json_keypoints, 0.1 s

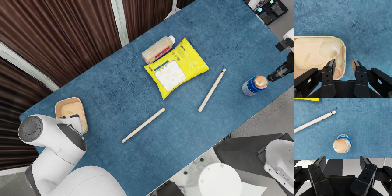R 305 -330 241, 0 0 -100, -2 -100 0, 70. L 567 415 89, -1 0 -100, -94 34 1, 36. Camera 362 194 1007, 17 -12 -98, -57 -82 0
{"right": {"points": [305.3, -329.8, 361.0, 306.1, -285.3, 240.8, 304.6, -375.3, 241.2]}, "left": {"points": [568.6, 414.6, 209.4, 541.1, 424.6, 89.7, 593.9, 405.7, 89.1]}}

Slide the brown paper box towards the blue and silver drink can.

{"right": {"points": [305.3, -329.8, 361.1, 306.1, -285.3, 240.9, 304.7, -375.4, 241.3]}, "left": {"points": [567.2, 416.1, 168.9, 539.8, 425.8, 49.1, 592.9, 406.9, 48.7]}}
